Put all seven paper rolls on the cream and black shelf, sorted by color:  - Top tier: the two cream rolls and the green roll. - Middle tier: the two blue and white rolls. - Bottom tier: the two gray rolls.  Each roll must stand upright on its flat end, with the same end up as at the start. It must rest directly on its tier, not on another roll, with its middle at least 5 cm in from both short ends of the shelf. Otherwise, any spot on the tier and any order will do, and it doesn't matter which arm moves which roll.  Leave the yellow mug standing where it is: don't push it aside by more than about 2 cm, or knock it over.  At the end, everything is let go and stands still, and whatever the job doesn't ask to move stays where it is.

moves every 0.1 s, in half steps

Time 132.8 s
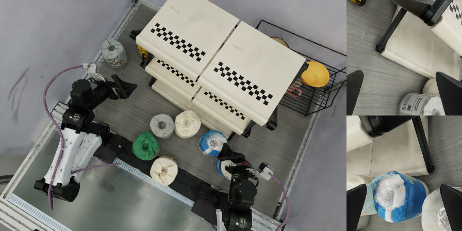C578 R561704257530536588571554454103 L450698326555537575576441474103

R487502499491488490467
R474502497480474481467
R456498498468454470476
R441486498464440460500
R429468500462424453500
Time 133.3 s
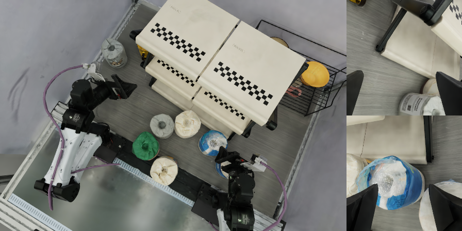C578 R555706257517549586585538462070 L450698326555537575576441474103

R420468498460414449500
R420472502460412449500
R420478504462412448500
R427498515470422454500
R432514526477430463500
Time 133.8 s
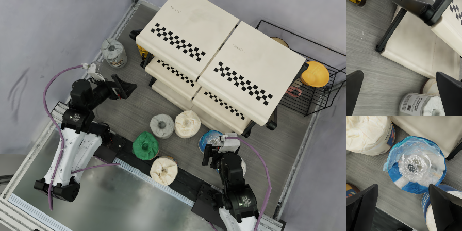C578 R538705259490570571599507507070 L450698326555537575576441474103

R459534524487456477500
R479540521494476487500
R489516520507490496500
R492502515510494499500
R492490515510494499500
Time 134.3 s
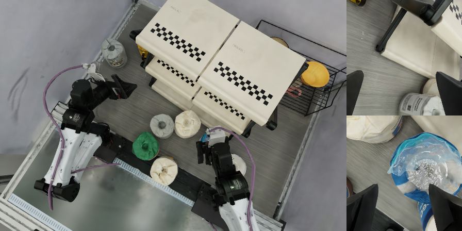C578 R535714260487577562598501519070 L450698326555537575576441474103

R494486514511496501500
R493488512508496500500
R493488510508496500500
R494488508508496500500
R494488508508496500500
R495488510508496500500
R495490510508496500500
R495490510508496500500
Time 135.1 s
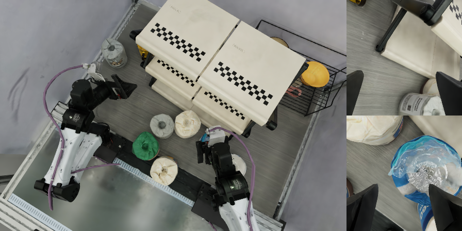C578 R535713261487576563598501520070 L450698326555537575576441474103

R496490507508496500500
R496490507506496500500
R496490507506496500500
R496490507506498500500
R496490507506498500500
R496490507506498500500
R496490507506498500500
R496490507506498500500
R496490507506498500500
R496490507506498500500
R496490507506498500500
R496490507506498500500
R495492505506498500500
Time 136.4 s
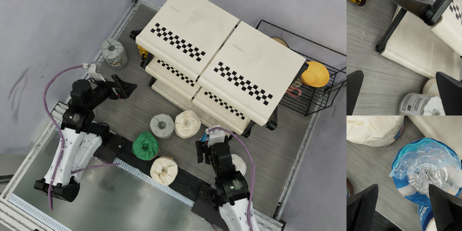C578 R534713262486576564598500521070 L450698326555538575576441474103

R497492505
R501496502
hold
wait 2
R504514507
R504528515503500497500
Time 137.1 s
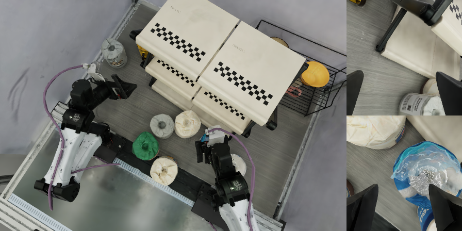C578 R534712262485574566598500522070 L450698326555538575576441474103

R506542521
R505548524
R503540524
R503530524
R503520518
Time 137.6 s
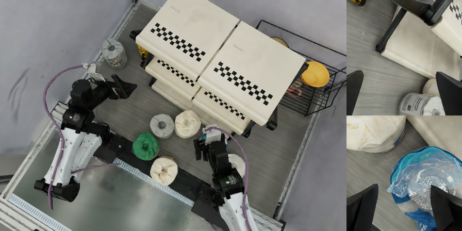C578 R533720265485573566597498523070 L450698326555538575576441474103

R504516513
R505512509498504501460
R505510505498504501460
R507508502498504501460
R506508500496504501465
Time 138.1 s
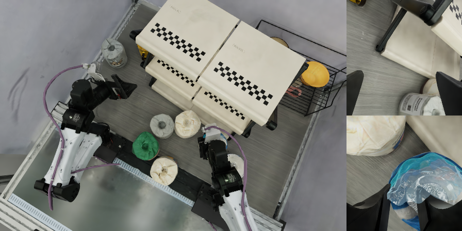C578 R533721266485573567597498523033 L450698326555538575576441474103

R506508500496504501468
R506508500496504501469
R506506500496504501469
R507454496499504502490
R509402493501506504490
R491376476491504513490
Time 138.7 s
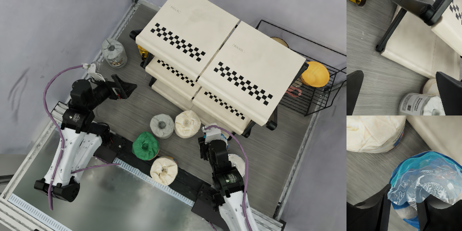C578 R533719265486574565597498524032 L450698326555538575576441474103

R471366463484502523490
R455378438471502531490
R446398414456500534490
R440390430463496515490
R439372453478492496490
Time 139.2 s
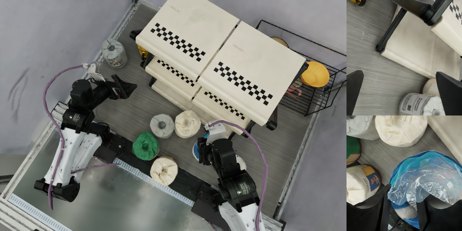C578 R526693260475577559596513524032 L450698326555538575576441474103

R420348512518482476490
R416336562550476463490
R414348591570476453490
R419360609579478448490
R433382628576482447490
